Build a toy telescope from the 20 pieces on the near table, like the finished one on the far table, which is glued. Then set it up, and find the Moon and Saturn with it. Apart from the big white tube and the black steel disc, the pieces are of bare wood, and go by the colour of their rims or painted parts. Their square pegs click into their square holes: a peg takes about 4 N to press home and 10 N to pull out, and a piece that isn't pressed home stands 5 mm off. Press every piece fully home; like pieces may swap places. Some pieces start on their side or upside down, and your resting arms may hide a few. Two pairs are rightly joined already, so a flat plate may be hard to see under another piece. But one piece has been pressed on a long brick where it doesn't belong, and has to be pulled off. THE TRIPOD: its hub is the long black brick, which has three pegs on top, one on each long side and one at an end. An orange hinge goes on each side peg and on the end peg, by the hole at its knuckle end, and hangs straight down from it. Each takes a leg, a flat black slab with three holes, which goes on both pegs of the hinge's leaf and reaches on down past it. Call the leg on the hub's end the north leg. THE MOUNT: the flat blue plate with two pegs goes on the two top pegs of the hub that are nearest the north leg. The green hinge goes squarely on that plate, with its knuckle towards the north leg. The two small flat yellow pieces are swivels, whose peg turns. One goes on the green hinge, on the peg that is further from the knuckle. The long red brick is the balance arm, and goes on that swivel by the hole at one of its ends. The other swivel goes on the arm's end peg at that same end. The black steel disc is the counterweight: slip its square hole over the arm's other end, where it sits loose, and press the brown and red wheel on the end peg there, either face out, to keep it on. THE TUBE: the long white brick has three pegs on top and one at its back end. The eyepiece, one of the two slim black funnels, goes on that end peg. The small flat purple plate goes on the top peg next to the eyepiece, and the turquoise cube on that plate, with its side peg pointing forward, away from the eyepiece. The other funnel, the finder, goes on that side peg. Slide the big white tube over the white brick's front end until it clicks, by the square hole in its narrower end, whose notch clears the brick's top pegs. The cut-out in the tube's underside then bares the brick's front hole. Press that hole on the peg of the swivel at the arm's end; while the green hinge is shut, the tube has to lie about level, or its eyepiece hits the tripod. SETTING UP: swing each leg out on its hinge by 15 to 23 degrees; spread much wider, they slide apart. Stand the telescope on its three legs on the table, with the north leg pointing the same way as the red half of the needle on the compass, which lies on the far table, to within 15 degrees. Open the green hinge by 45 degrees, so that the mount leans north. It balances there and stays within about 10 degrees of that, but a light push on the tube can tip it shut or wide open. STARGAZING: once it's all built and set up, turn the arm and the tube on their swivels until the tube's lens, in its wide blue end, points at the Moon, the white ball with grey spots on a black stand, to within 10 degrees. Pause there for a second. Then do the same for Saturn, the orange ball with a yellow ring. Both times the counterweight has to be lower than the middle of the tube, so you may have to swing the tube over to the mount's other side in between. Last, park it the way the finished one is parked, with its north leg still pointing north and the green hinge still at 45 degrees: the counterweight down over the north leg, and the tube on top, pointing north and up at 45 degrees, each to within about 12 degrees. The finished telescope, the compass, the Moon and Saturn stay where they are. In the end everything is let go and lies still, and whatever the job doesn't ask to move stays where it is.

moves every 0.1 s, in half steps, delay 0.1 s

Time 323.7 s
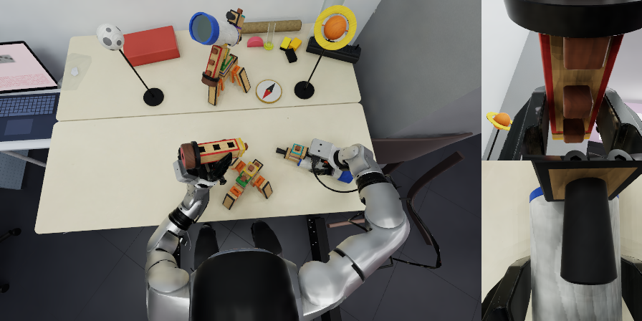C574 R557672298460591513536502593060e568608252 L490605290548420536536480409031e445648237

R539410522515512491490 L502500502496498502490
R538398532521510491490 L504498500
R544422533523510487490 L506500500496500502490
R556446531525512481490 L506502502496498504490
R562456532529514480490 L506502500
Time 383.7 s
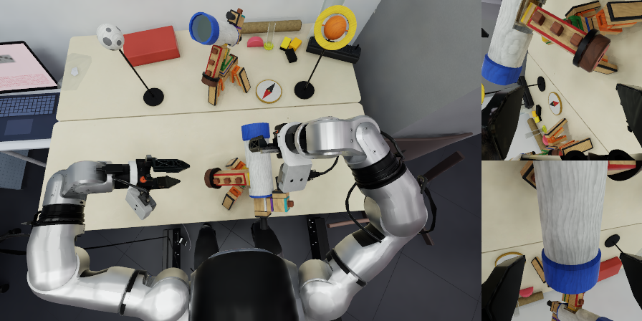C574 R511611293463591521407466483076e557585256 L464619278583554515451583473074e422596234

R496500498
hold
hold
hold
hold
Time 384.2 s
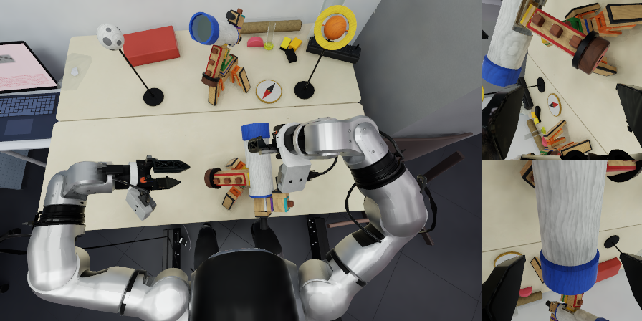C574 R510611292464591521407467482076e557585256 L464619278583553515451583473074e422596233

R490526507500500496500
R479554515500500494500
R479566517500500492500
R483560517502502494500
R487546513
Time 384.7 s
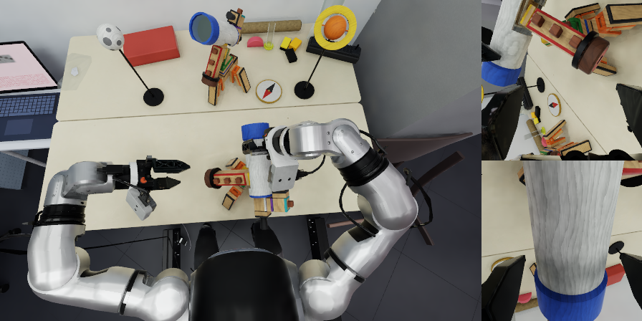C574 R507619294466592521406470482076e556587258 L464619278583553515451583472074e422596233

R489538509502502496500
R494524506
R496516504
R500508504500500500492
R500504502498500500492
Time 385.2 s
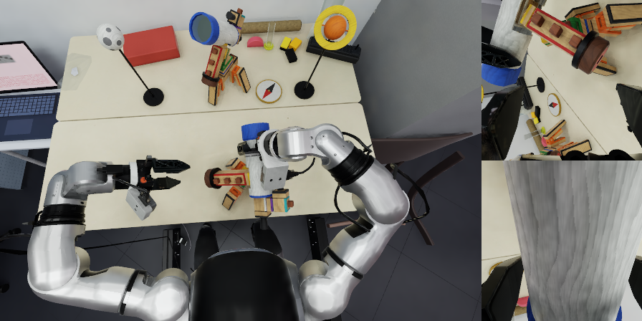C574 R505625296468592522406472482074e555589260 L464619278583554515452583472074e422596234

R502502500498500500495
hold
hold
hold
R500500500500500500480
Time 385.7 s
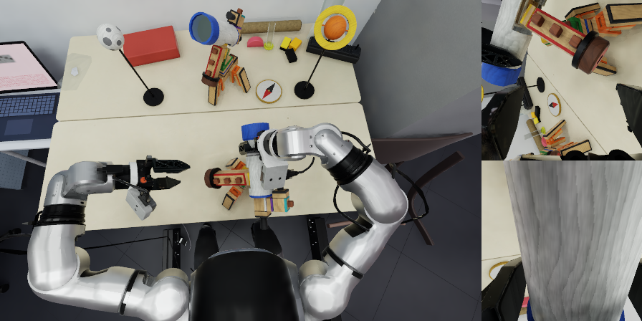C574 R505625296469592522406472482068e555590260 L464619278583554515452583472074e422596234

R500500500500500500480
R500500500500500500488
R500500500500500500489
R500500500500500500489
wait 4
R504502498500506504490
R508504498498512506490
R512504495497520510490
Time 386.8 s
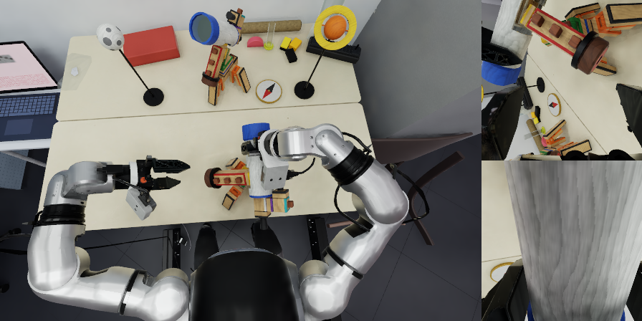C574 R506626296468592522406471484060e556590260 L464619278583554515452583472074e422596234

R512506493495522512490
R515508489497526518490
R515508489497528520490
R513508487499528520490
R511508487499526518490
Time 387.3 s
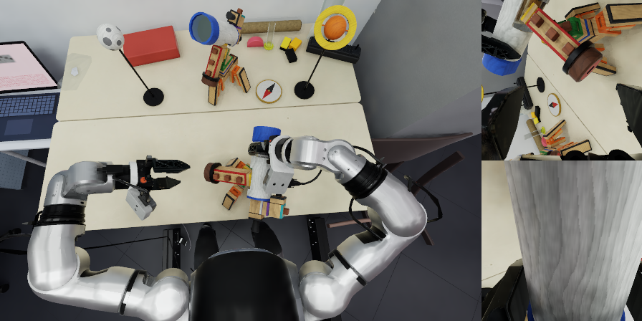C574 R510627294463589527408460503060e562591255 L464619278583554515452583472074e422596234

R505504490499514512490
R502504492499512512490
R503506490499512512490
R503506490499514514490
R503506490499514514490
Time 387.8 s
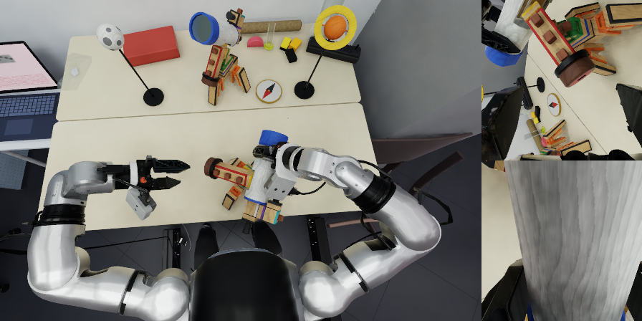C574 R512629292458585532414452516060e567592249 L464619278583554515452583472074e422596234

R503506490499516516490
R501506490499514514490
R498504494502508508490
R496502496
R496502498
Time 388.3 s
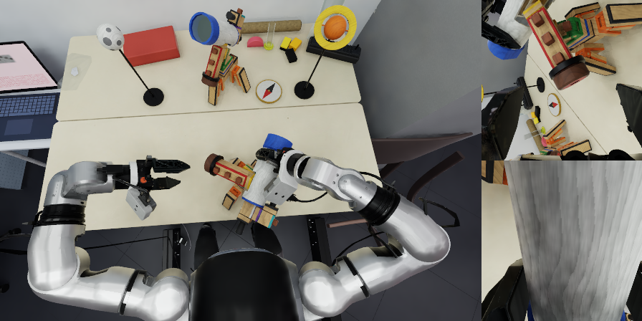C574 R513630291455582536420445525060e570592246 L464619278583554515452583472074e422596234

hold
hold
hold
hold
hold
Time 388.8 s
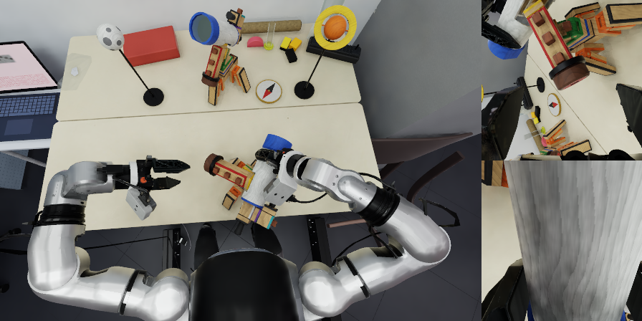C574 R513630290454581536421444525060e570592245 L464619278583554515452583472074e422596234

hold
R500500500500500500517
R500500500498500500517
R500500500498500500512
hold
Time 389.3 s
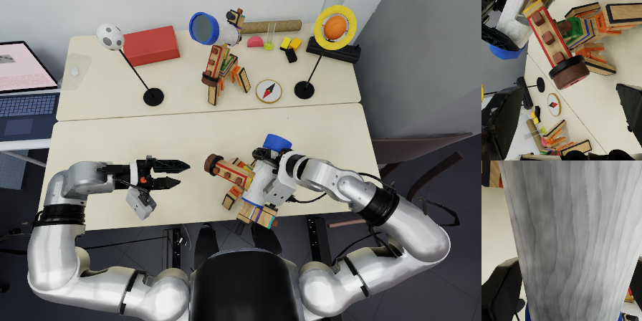C574 R512630290454581536421444524075e570592246 L464619278583554515452583472074e422596234

hold
hold
hold
hold
hold
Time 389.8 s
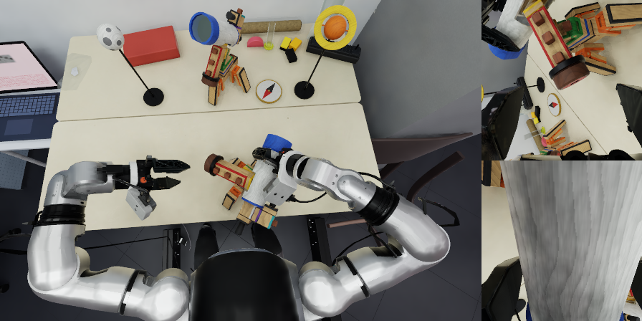C574 R512630290454581536421445525076e570592246 L464619278583554515452583472074e422596234

hold
hold
hold
hold
hold
hold
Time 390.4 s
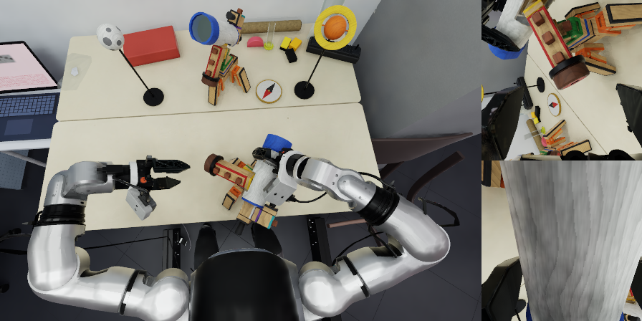C574 R512630290454581535421444525076e570592246 L464619278583553515452583472074e422596234

hold
hold
hold
hold
hold
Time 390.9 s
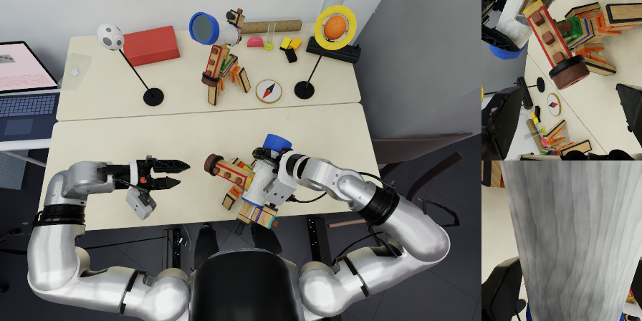C574 R512630290454581535421444525076e570592246 L464619278583553515452583472074e422596234

hold
hold
hold
R502498500502500500492
R504498498502502502492
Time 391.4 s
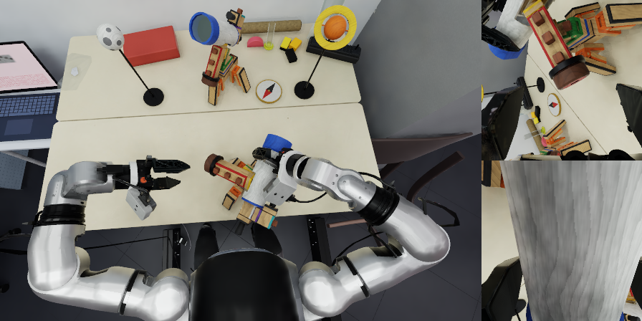C574 R512630290454581536421444525074e570592246 L464619278583554515452583472074e422596234

R502498498502500502475
R498498498500500502479
R498500498500498500489
R498500498500498500489
R498500500500498500489
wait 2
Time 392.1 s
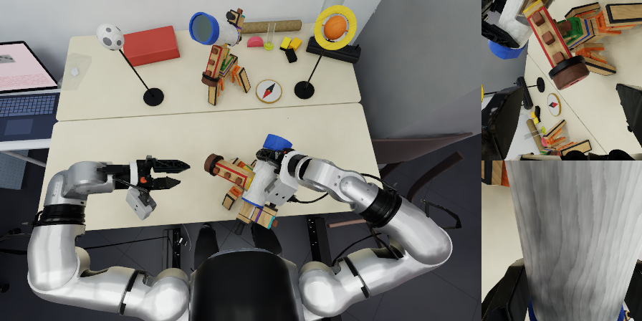C574 R513629290454581536421444525060e570592245 L464619278583554515452583472074e422596234

hold
hold
R498496502504496496490
R496490506509492490490
R491484510515486481490
R489478511521480477490
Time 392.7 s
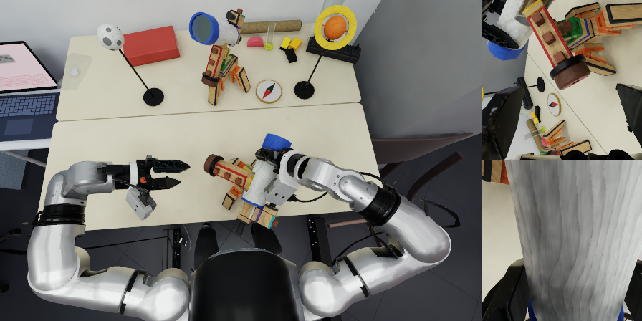C574 R512628291455582537419446521060e569592246 L464619278583554515452583472074e422596234

R487476509523476475490
R487476509524476473490
R485478509523476475490
R485480509523476477490
R486480507523476479490
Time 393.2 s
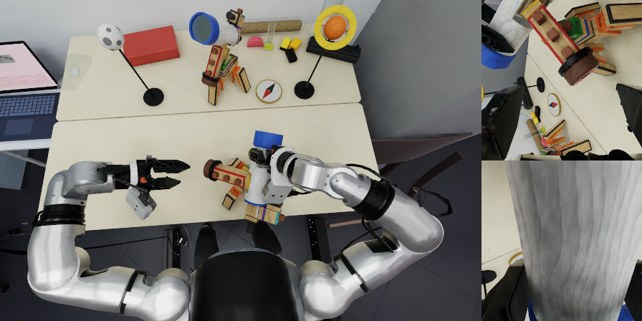C574 R509624292463583542408460497060e566590250 L464619278583554515452583472074e422596234

R484480507525474479490
R482480505525474479490
R482480505525472479490
R482482503525472481490
R482484503523472483490
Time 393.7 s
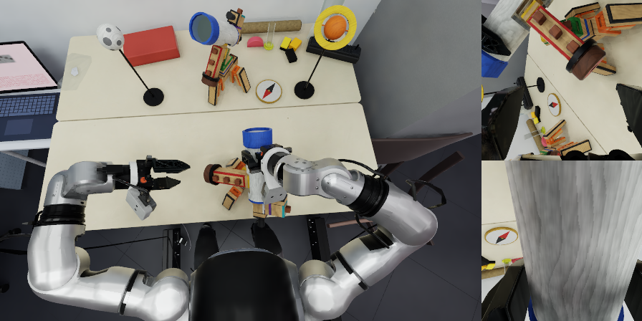C574 R505620293465580549407476472060e563588253 L464619278583554515452583472074e422596234

R482486501523472483490
R480486499523470483490
R480486497525470483490
R480488497525468483490
R480488495525468485490
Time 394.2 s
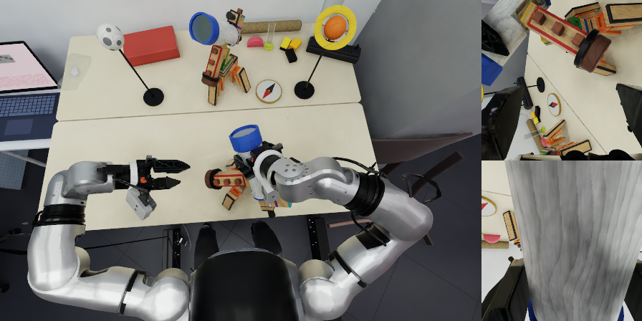C574 R500616292461575554415494447060e560586254 L464619278583554515452583472074e422596234

R482490495523468487490
R482490493523468489490
R482490491523468489490
R481492489523466489490
R483492489523464489490
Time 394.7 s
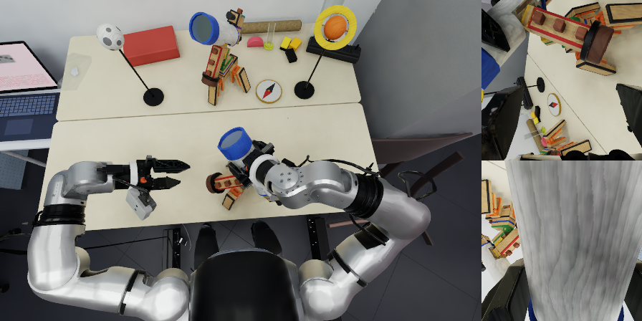C574 R496614290454570555429508430060e559586255 L464619278583554515452583472074e422596234

R485492489523466491490
R487494489520468493490
R489494489520468495490
R491496489518470497490
R492496492516476497490
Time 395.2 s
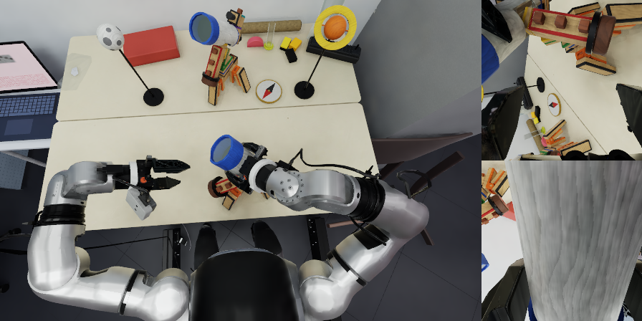C574 R492613287443565551450522416060e560587255 L464619278583554515452583472074e422596234

R492496492514474497490
R493496490514472497490
R494496494512480499490
R498498498508490498490
hold
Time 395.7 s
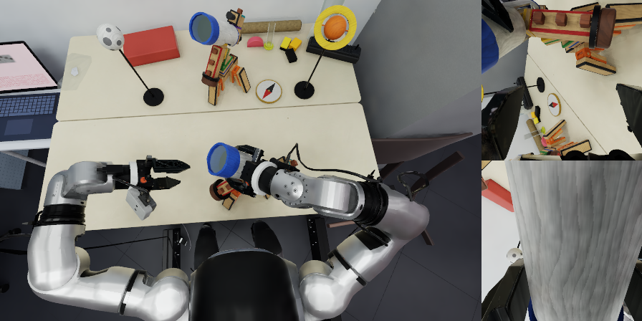C574 R490613284436562545466530411060e561589255 L464619278583554515452583472074e422596234

hold
R502500504
R502500504
hold
hold
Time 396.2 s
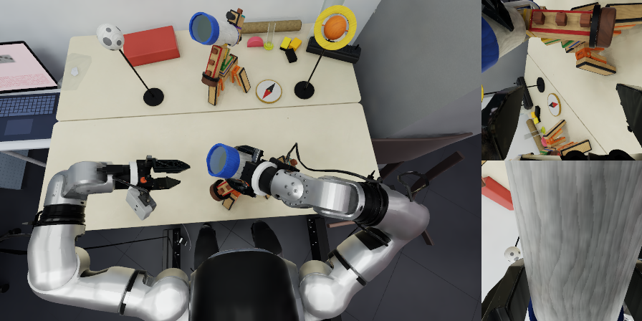C574 R490613284435562545467531411060e562589254 L464619278583554515452583472074e422596234

hold
R500500502500502500517
R500500502500500500517
R500500502500500500512
hold
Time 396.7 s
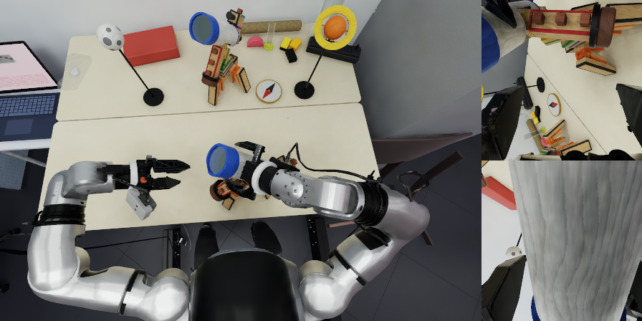C574 R490613284435561545467531411075e562589254 L464619278583554515452583472074e422596234

hold
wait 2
R502496496 L504498500494498494500
R504492494 L508498502489498487505
R513484489 L518496505473496474505
R519478481 L524494507464494466500
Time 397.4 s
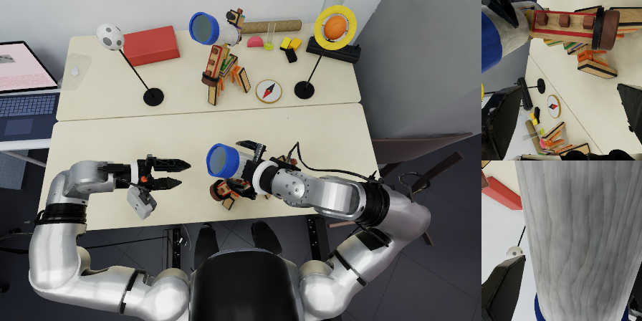C574 R491612285436561546467531411076e562589253 L465619278585551513455584468077e422596235

R528470474 L525490509452492459500
R534466468 L525490509447492455500
R540462464 L527488510443496455500
R542460460 L526488507443498455500
R542464460 L526486507443502455500
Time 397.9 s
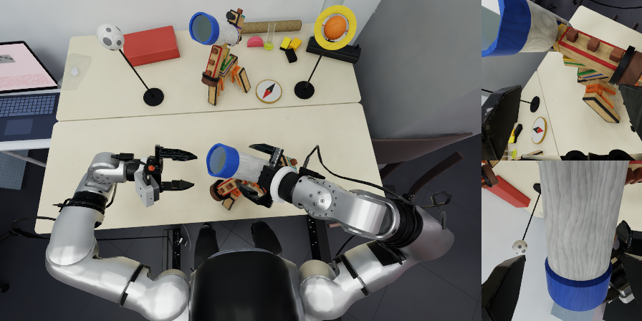C574 R499604280436561547466532412076e567587246 L471619280596526502481575437079e424600240

R544468461498496498500 L524486507442506457500
R542480464500494496500 L523486509442508457500
R542488468504494494500 L523482509445510455500e507544516
R538506472509492490500 L522482507447512455500e507548512
R536520474509492486500 L522478505451516455500
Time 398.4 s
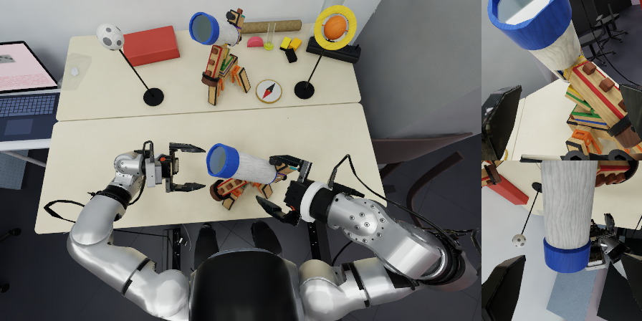C574 R508599272435561546469533411076e572587235 L476619281599492493497543410079e426608246

R525524479509490486500 L522474505458516458500
R517524483509490488500 L518480505460516460500
R511522489506492492500 L518480503468512468500
R511522491504494494500 L520478501476512473500
R506518494500494494500 L518478499487508483500
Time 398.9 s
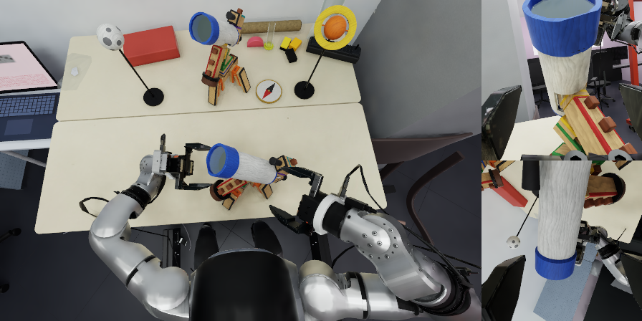C574 R514602268437562547476542412076e574589224 L481617283592461491496512401079e428618248

R506516496 L518482497493506488500
R502512498 L510486497498504494500
R502508500 L506490496e500510496
R502506502 L502494496e498508496
R502506502 L502494496
